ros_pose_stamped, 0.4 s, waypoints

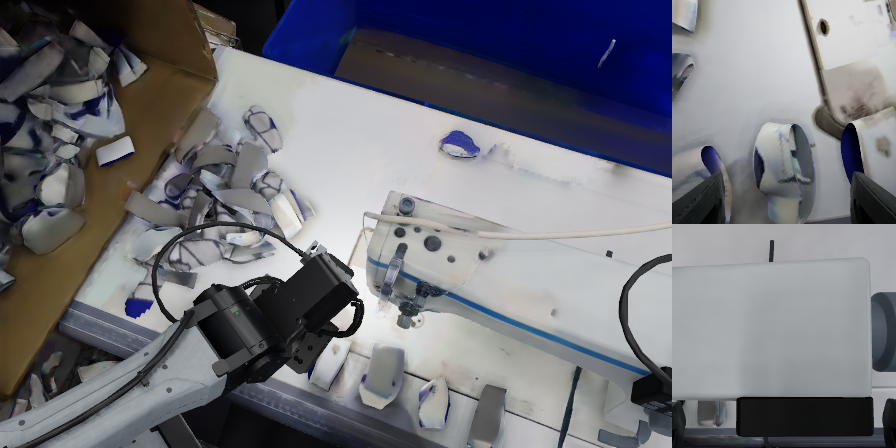R 273 -275 309, 47 0 -89, 1 -100 0, 98. L 219 151 101, 40 7 -91, -25 -95 -18, 63. Camera 46 27 812, 40 15 -90, 36 -93 0
right_pose: {position: {x: 0.2728, y: -0.2746, z: 0.3090}, orientation: {x: -0.971, y: -0.005, z: -0.240, w: 0.001}}
right_gripper: {position: 0.0979}
left_pose: {position: {x: 0.2193, y: 0.1514, z: 0.1014}, orientation: {x: -0.968, y: 0.142, z: -0.198, w: 0.064}}
left_gripper: {position: 0.0633}

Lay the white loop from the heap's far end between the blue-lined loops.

right_pose: {position: {x: 0.2727, y: -0.2746, z: 0.3092}, orientation: {x: -0.971, y: -0.005, z: -0.240, w: 0.001}}
right_gripper: {position: 0.0982}
left_pose: {position: {x: 0.1994, y: 0.1590, z: 0.1430}, orientation: {x: -0.972, y: 0.138, z: -0.172, w: 0.084}}
left_gripper: {position: 0.0635}
